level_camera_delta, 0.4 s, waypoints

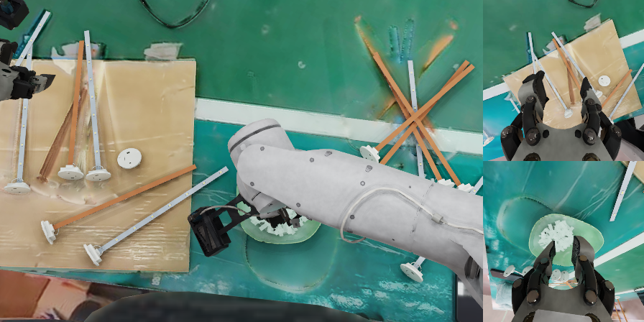R 36 963 189, 0 100 -1, -46 1 89, 29. L -322 843 372, 25 84 49, 89 0 -46, 59. Camera 1017, 0 96 26, 100 0 0

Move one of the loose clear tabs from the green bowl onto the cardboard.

R505505500500500500501 L501500500499501501501
